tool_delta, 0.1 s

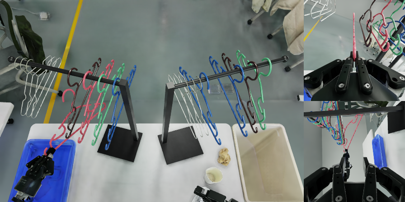R 162 888 97, -87 5 50, 1 100 -8, 39. L -400 830 234, 33 13 94, 90 -35 -27, 6. Camera 1223, -1 88 48, 100 1 0

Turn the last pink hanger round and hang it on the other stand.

R500500500500500500501 L476509477496488484494
